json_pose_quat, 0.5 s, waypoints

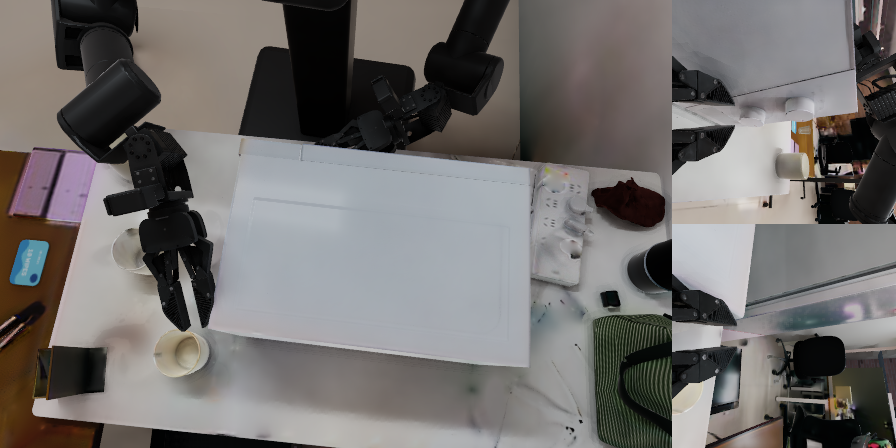R 553 -39 238, 86 38 -35, 37 -92 -12, 26. L 226 66 107, 49 -82 -30, -87 -48 -13, 26. Camera 561 173 915, -27 -5 -96, -20 98 0
{"right": {"position": [0.553, -0.039, 0.238], "rotation": [0.155, -0.812, -0.120, -0.550], "gripper": 0.026}, "left": {"position": [0.226, 0.066, 0.107], "rotation": [0.256, 0.674, -0.441, 0.534], "gripper": 0.026}}

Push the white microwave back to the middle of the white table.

{"right": {"position": [0.550, -0.017, 0.255], "rotation": [0.186, -0.802, -0.135, -0.552], "gripper": 0.028}, "left": {"position": [0.250, 0.075, 0.129], "rotation": [0.233, 0.669, -0.432, 0.558], "gripper": 0.028}}
